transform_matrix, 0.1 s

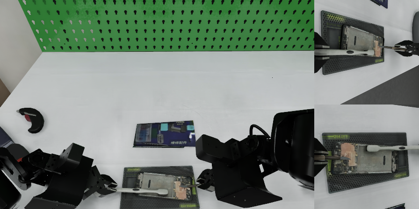R 348 -106 54, 5 47 -88, 99 -11 0, 9. L 343 147 43, -4 -81 -58, -100 4 1, 10. Camera 131 26 580, 70 -2 -71, -2 -100 1
right matrix: 0.095 0.994 0.051 0.348 0.878 -0.107 0.467 -0.106 0.470 0.000 -0.883 0.054; gripper: 0.009
left matrix: -0.017 -0.999 -0.039 0.343 -0.584 0.041 -0.810 0.147 0.811 0.009 -0.585 0.043; gripper: 0.010

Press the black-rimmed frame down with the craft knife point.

right matrix: 0.095 0.994 0.050 0.348 0.878 -0.107 0.467 -0.106 0.470 -0.001 -0.883 0.054; gripper: 0.000
left matrix: -0.023 -0.999 -0.034 0.368 -0.590 0.041 -0.806 0.145 0.807 0.001 -0.591 0.045; gripper: 0.003
